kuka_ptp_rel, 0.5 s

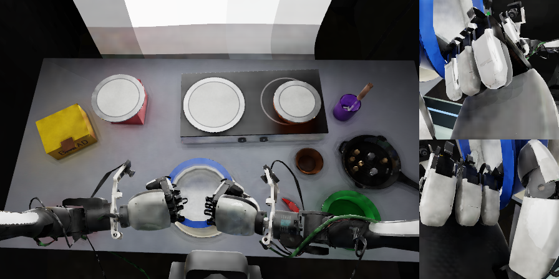R joints -54 -64 40 -29 36 -114, 303 -23 85, 17 22 -96, 5 -98 -21, 3, tips 44 86 62, 45 57 68, 26 75 5, 39 74 -10, 51 73 -28. L joints 71 -55 54 -140 69 -80, 306 119 82, 33 -33 -88, -8 -94 32, 4, tips 20 -86 73, 20 -55 74, 18 -73 13, 35 -73 3, 51 -72 -7. Camera 150 -8 870, 36 4 -93, 2 -100 -4

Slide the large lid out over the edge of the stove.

R: PTP_REL {A1 -0.70, A2 -0.78, A3 1.23, A4 -0.60, A5 1.15, A6 0.59}
R: GRIP(43.0)
R: SET_thumb({thumb_x -0.4, thumb_y 14.8, thumb_z 4.4})
R: SET_index({index_x 1.3, index_y -14.4, index_z 5.2})
L: PTP_REL {A1 0.12, A2 -0.95, A3 0.91, A4 0.31, A5 0.19, A6 -0.17}
L: GRIP(43.1)
L: SET_thumb({thumb_x -1.8, thumb_y -14.3, thumb_z 4.0})
L: SET_index({index_x -0.4, index_y 12.2, index_z 4.4})
